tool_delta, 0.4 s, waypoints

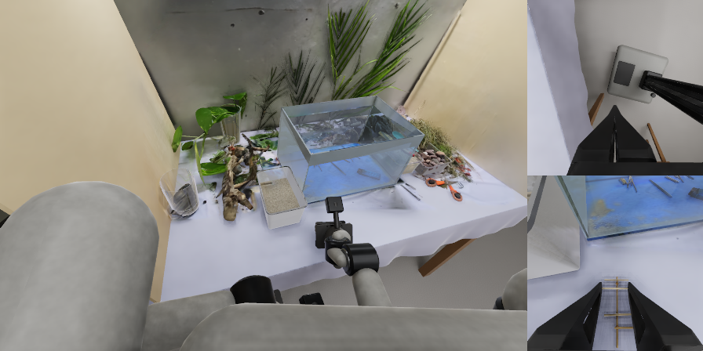R 197 639 400, -6 67 74, 100 1 7, 40. L 37 616 125, 20 98 6, 24 1 -97, 0. Base. Camera 663, 1 72 70, 100 -1 0

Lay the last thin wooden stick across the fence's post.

R499502501499500500494 L500500500500500500500 B500500500
